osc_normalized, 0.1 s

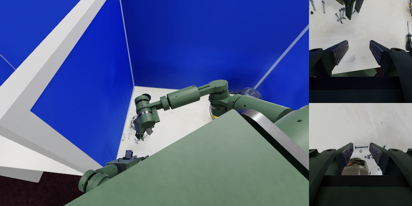R 421 -158 15, 0 0 -100, -24 97 0, 44. L 303 -77 79, 18 -50 -85, -54 -77 34, 56. Base. Head -30 55. Camera 106 -34 828, 50 -29 -82, -49 -87 1

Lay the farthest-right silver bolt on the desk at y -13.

[0.001, 0.000, 0.004, 0.000, 0.000, 0.000, -0.02, 0.000, 0.000, 0.000, 0.000, 0.000, 0.000, -0.32, 0.000, 0.000, 0.000, 0.000, 0.000]
